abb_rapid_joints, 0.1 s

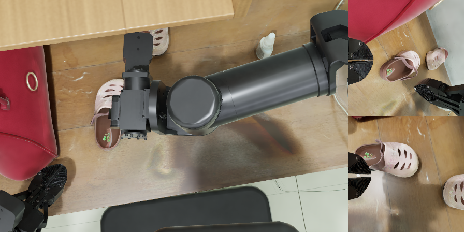R joints -77 -17 101 -111 -158 -18 -76, 320 91 92, 6 10 -99, -17 -98 -11, 5. L joints 73 45 26 -141 28 13 -14, 241 246 88, 62 -48 -62, -62 -79 0, 0. Camera 160 30 1069, 16 -2 -99, -15 -99 0
T_ROB_R: MoveAbsJ [-77.1,-16.5,100.6,-110.8,-157.9,-18.2,-75.8], vmax, fine, tool0;
T_ROB_R: g_MoveTo 4.5;
T_ROB_L: MoveAbsJ [73.2,45.1,25.8,-140.9,27.6,13.0,-13.9], vmax, fine, tool0;
T_ROB_L: g_MoveTo 0.0;

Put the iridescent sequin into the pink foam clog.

T_ROB_R: MoveAbsJ [-75.9,-10.2,100.7,-105.3,-157.9,-16.9,-74.3], vmax, fine, tool0;
T_ROB_R: g_MoveTo 3.6;
